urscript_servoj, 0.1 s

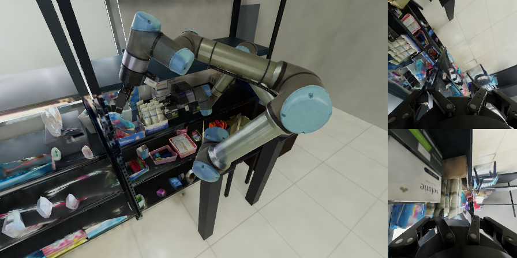R joints 121 -45 107 -225 -53 -10, 456 352 159, 32 92 -24, -94 33 0, 64. L joints 130 -126 113 -103 -83 -16, 155 621 409, 24 38 -89, -85 53 0, 88. Camera -482 711 785, 65 -42 -64, -54 -84 1
servoj([2.1150, -0.7848, 1.8618, -3.9242, -0.9184, -0.1747]) # right
rq_move(68) # right
servoj([2.2677, -2.1931, 1.9687, -1.8052, -1.4465, -0.2724]) # left
rq_move(0) # left

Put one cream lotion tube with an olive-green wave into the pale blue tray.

servoj([2.1181, -0.7883, 1.8642, -3.9178, -0.9279, -0.1746]) # right
rq_move(186) # right
